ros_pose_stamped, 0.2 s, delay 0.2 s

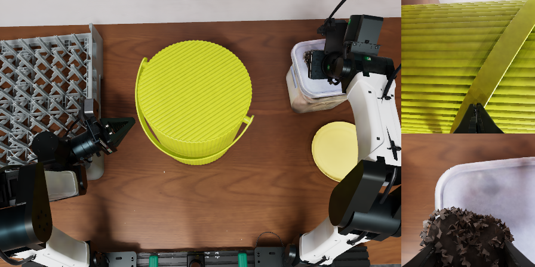R 483 -328 195, 59 3 -81, 2 -100 -3, 44. L 339 151 180, 47 -88 1, 2 2 100, 0. Camera 66 -15 885, 32 -1 -95, -3 -100 0
right_pose: {position: {x: 0.4834, y: -0.3280, z: 0.1952}, orientation: {x: -0.951, y: -0.008, z: -0.310, w: 0.016}}
right_gripper: {position: 0.0437}
left_pose: {position: {x: 0.3387, y: 0.1515, z: 0.1798}, orientation: {x: 0.682, y: 0.177, z: 0.163, w: 0.691}}
left_gripper: {position: 0.0000}

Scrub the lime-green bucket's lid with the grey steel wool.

right_pose: {position: {x: 0.4921, y: -0.3574, z: 0.1861}, orientation: {x: -0.946, y: 0.008, z: -0.325, w: -0.003}}
right_gripper: {position: 0.0378}
left_pose: {position: {x: 0.3387, y: 0.1514, z: 0.1794}, orientation: {x: 0.682, y: 0.177, z: 0.163, w: 0.691}}
